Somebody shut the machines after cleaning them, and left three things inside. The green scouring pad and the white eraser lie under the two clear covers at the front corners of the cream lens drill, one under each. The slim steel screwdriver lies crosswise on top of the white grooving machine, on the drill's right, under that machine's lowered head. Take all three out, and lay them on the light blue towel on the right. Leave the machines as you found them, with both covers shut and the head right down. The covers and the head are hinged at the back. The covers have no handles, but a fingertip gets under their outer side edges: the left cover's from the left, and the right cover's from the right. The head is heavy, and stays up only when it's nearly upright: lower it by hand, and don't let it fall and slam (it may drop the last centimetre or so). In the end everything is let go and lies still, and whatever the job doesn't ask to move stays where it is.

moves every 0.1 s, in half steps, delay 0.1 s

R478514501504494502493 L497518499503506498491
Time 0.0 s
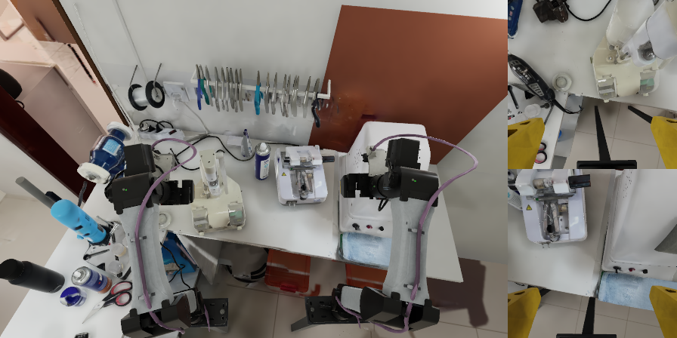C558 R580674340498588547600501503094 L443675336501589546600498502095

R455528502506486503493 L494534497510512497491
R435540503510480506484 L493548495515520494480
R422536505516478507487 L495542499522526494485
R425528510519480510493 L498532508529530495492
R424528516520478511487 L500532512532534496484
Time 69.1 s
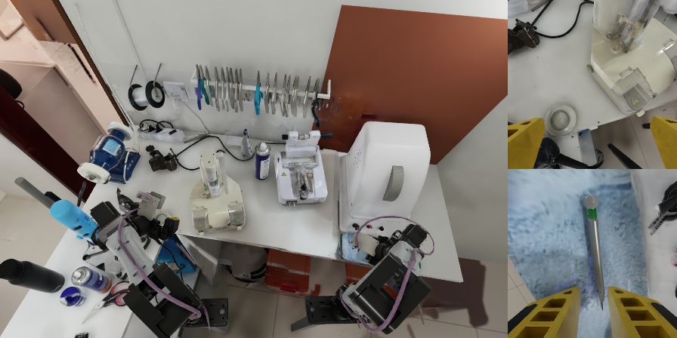C558 R606746317497594535541469586023 L429712337535567566590496457094

hold
hold
hold
hold
hold
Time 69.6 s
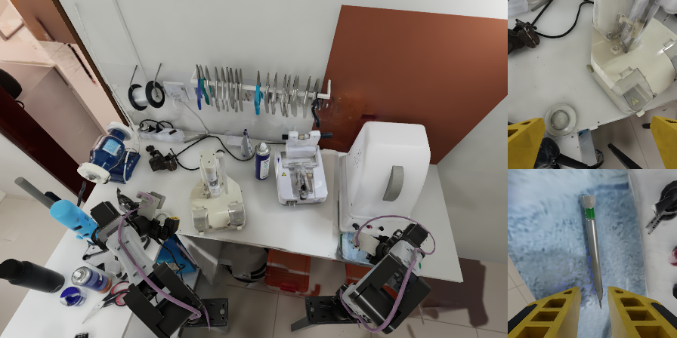C558 R606746317497594534541470586023 L429712337535567566590496457094

hold
R500494500
R500488500
R500478500
R500468500
R495456499
R489450497
R481442495502500499500
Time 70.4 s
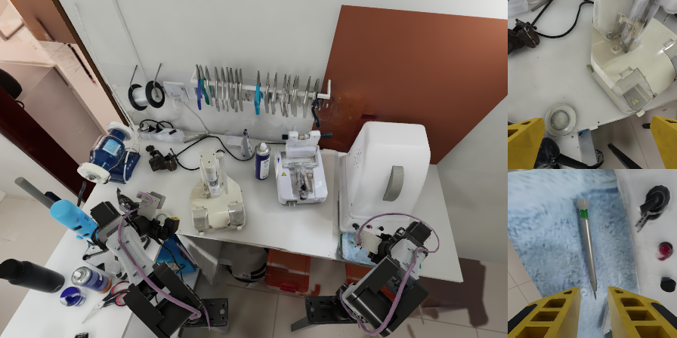C558 R607740317498594535541469586023 L429712337535567566590496457094

R474438494503498501500
R432428502515490498510
R392420513527480499510
R360418525537472497514
R351428525539472501510
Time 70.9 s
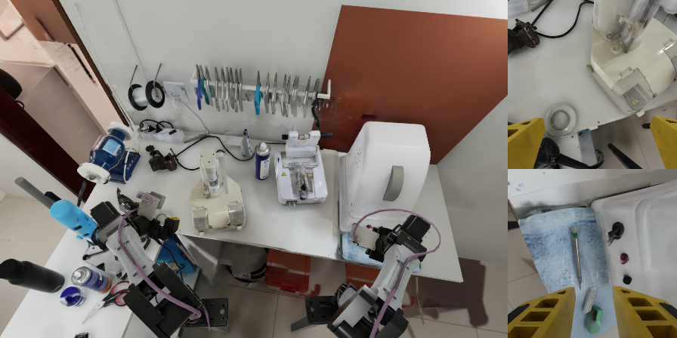C558 R595722320500587549527453584036 L429712337535567566590496457094

R370446542533476506511
R396450564531482505506
R441456603528490505500
R475448638531496498500
R504436673538498494500
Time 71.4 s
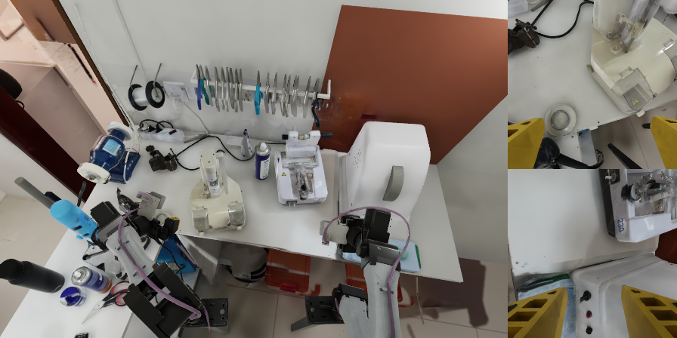C558 R571715331484578560510441580046 L429712337535567566590496457094

R514424694546496492500
R513416700551492492500
R509412702552488491500
R502408701552484491500
R497412697551480492500
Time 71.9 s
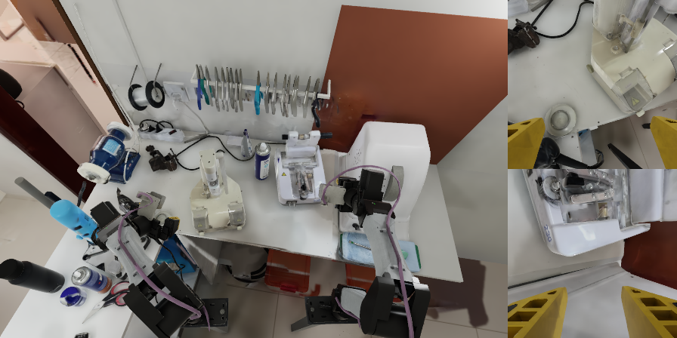C558 R575708367483569570505429571046 L429712337535567566590496457094

R493420681544482493500
R489428665540484493500
R484440633531488494500
R481452608523492496500
R484462576517494497500
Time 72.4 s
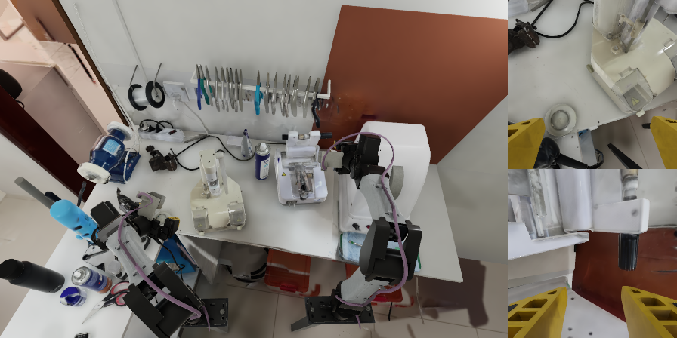C558 R575700396478558578497419559046 L429712337535567566590496457094

R485470559513496499500
R489478536511498499500
R488484523509498500500
R486486512506498499500
R488486511506498499500
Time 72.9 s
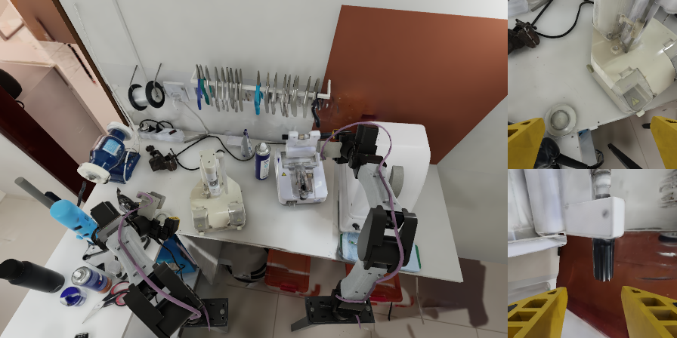C558 R575698402478556580497418557046 L429712337535567566590496457094

R488486511506498499500
R488488511509498500500
R490490510506500499500
R494492510506500499500
R500494507
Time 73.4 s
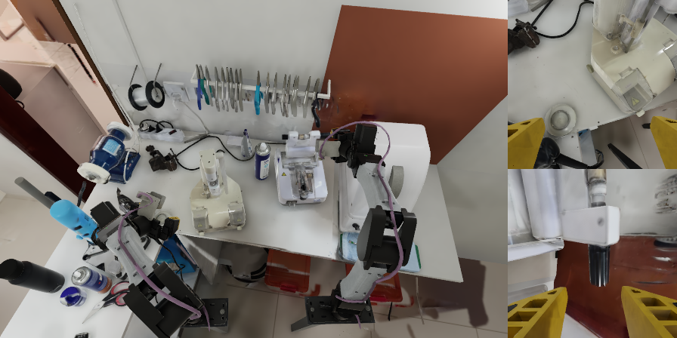C558 R573697403476555580495417556046 L429712337535567566590496457094

R504496507
R505496504
R504496502
R504498500
R504500500
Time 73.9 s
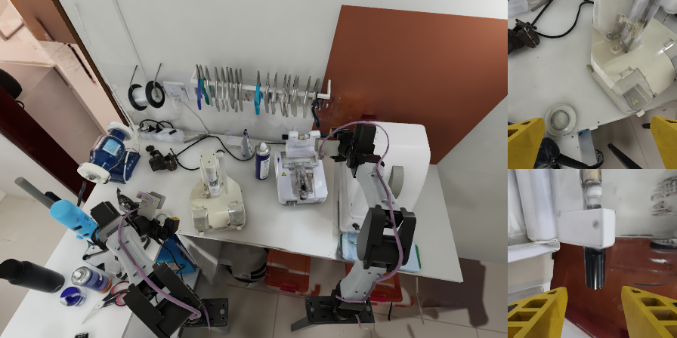C558 R573697404477554581495416554046 L429712337535567566590496457094

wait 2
R501504506
R500508512
R496514521
R493518527
R488520532
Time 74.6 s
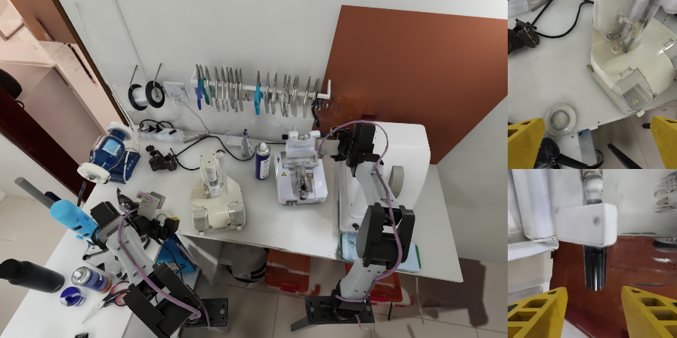C558 R573699406478554581495416555046 L429712337535567566590496457094

R487518533498500501500
R491510524
R491508521
R492510518
R492512518
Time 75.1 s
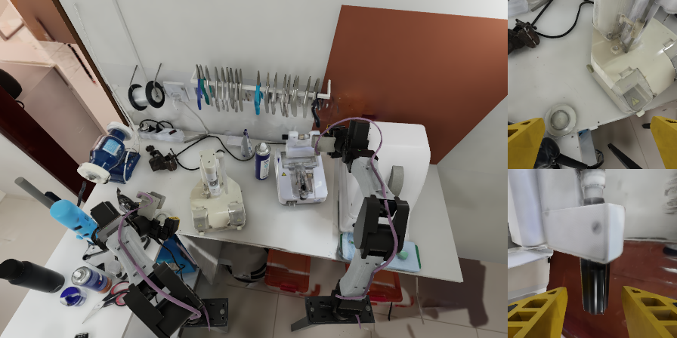C558 R572701412478555581495417555046 L429712337535567566590496457094

R491512512
R493510511
R492506514
R493506516
R492508514
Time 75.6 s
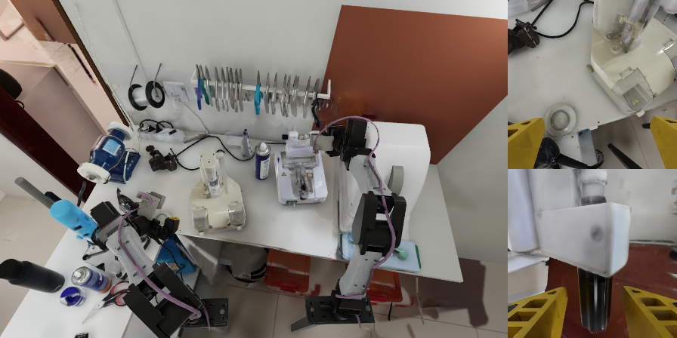C558 R571703414478555581495417555046 L429712337535567566590496457094

R493510511
R492504507
R493502504
R495500503498500501475
R495500503498500501475
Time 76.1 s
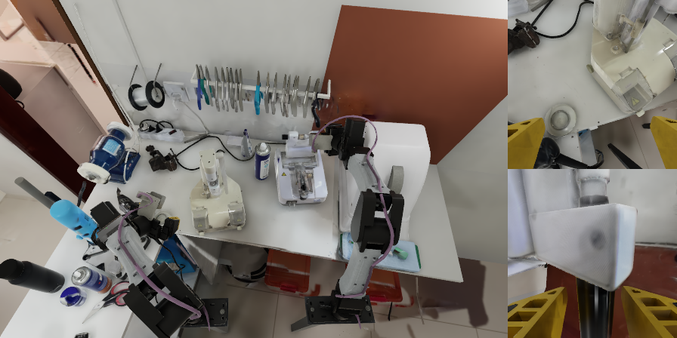C558 R571704416478555581495417555036 L429712337535567566590496457094

R494502501498500501486
R494496501
R494498501
R494498501
R497496502
R497496502
R497498502
